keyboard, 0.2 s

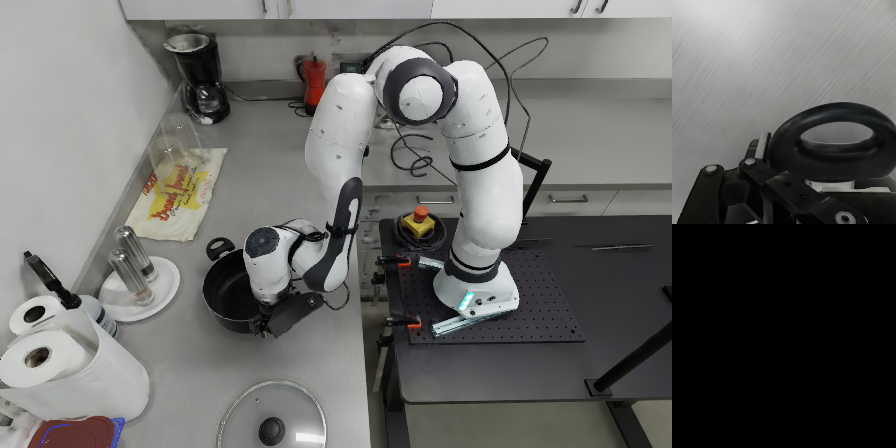R -146 926 505, 0 100 0, -77 0 -64, 88. Camera 1000, 0 73 68, 100 0 0

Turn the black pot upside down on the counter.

-
